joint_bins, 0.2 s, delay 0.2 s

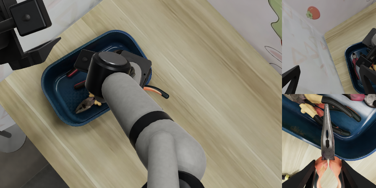R joints -93 -8 -102 -85 45 44 -37, 340 119 103, 3 -5 -100, 90 43 0, 38. L joints -139 107 -118 -141 76 47 9, 279 255 371, 79 2 -61, -30 -85 -43, 89. Camera 218 -56 1017, 14 16 -98, 75 -66 0

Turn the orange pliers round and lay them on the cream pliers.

128 127 128 126 107 113 119 0 128 128 128 128 128 128 128 253
